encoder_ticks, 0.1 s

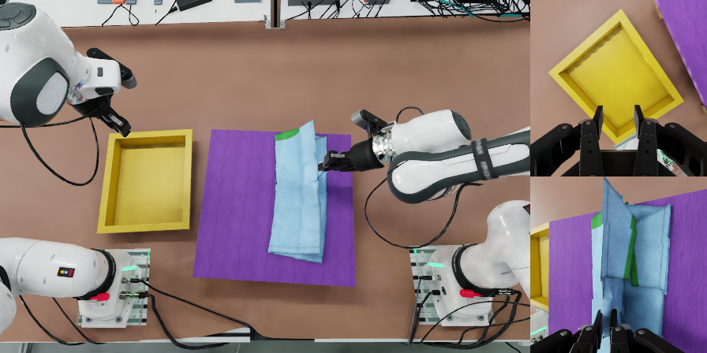R joints 109 -29 -57 -163 35 182 14, 269 -123 203, 7 65 -75, -1 -76 -66, 11. L joints -7 -37 -10 -144 -6 106 21, 334 405 340, 0 0 -100, -59 -81 0, 40. Camera -42 23 1043, 32 2 -95, -1 -100 -3
3284,1715,1397,188,2443,4114,2208,11,1969,1623,1933,409,1984,3259,2287,40

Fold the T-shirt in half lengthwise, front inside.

3350,1638,1317,145,2443,4174,2166,0,1969,1623,1933,409,1984,3259,2287,40
